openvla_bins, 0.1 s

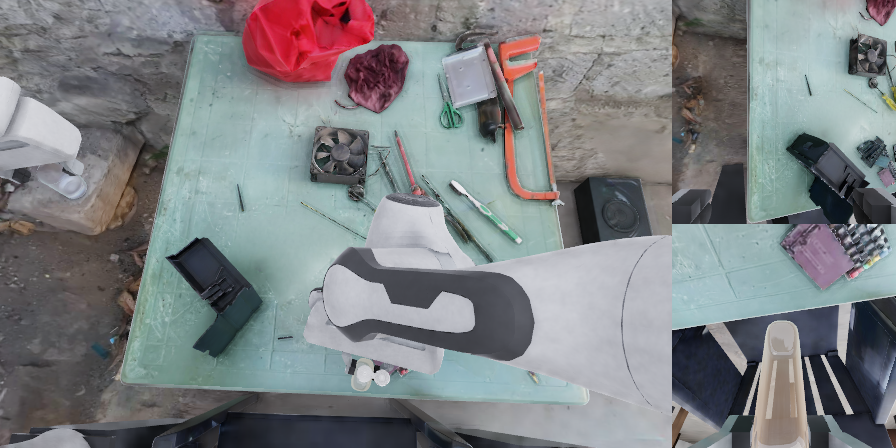R 43 221 671, -19 89 42, 97 24 -7, 27. L -390 -71 594, 29 38 88, 96 -8 -28, 78. Camera 860, 0 -38 -92

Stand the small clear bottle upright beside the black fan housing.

119 123 137 128 130 133 78 128 128 128 128 128 128 255
